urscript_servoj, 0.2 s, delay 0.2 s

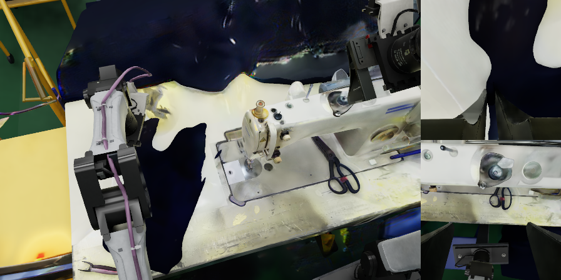R joints -12 84 110 -86 -5 -9, 273 -281 323, 49 -1 -87, -4 -100 -1, 87. L joints -6 147 131 -66 4 23, 492 180 19, 13 -9 -99, -49 -87 1, 9. Camera 7 136 783, 50 -19 -85, -35 -94 0
servoj([-0.2143, 1.4711, 1.9141, -1.5064, -0.0917, -0.1568]) # right
rq_move(0) # right
servoj([-0.1055, 2.5591, 2.2820, -1.1494, 0.0711, 0.3967]) # left
rq_move(228) # left

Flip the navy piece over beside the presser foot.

servoj([-0.0888, 1.4659, 1.9006, -1.4975, -0.0518, -0.1493]) # right
rq_move(22) # right
servoj([-0.0821, 2.5604, 2.3166, -1.1785, 0.0595, 0.3218]) # left
rq_move(255) # left
